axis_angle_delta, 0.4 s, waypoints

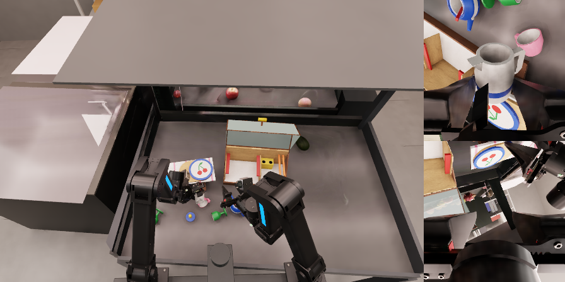R 322 -33 310, 83 46 -32, -33 87 37, 59. L 363 100 168, 34 -50 -80, -10 82 -56, 44. Camera -84 30 1219, 57 0 -82, -3 -100 -2

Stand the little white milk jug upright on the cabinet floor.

right position: 0.0 -0.3 0.1; rotation: 0.06 0.11 -0.99 0.7; gripper: 6.0
left position: 1.5 -6.1 7.4; rotation: -0.70 0.19 0.68 24.3; gripper: 3.1
